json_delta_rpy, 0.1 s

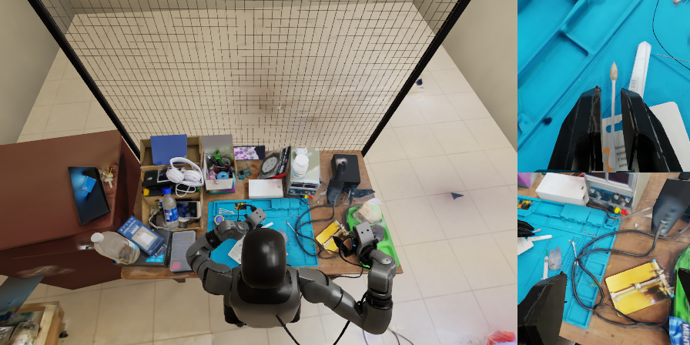R 163 -276 235, 72 34 -61, 38 -92 -6, 80. L 267 14 20, 43 -50 -75, -76 -65 0, 13. Camera -120 36 1118, 50 -1 -86, 1 -100 2

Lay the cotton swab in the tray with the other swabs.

{"left": {"position": {"x": -0.3, "y": 0.4, "z": 0.1}, "grip": 0.13}}
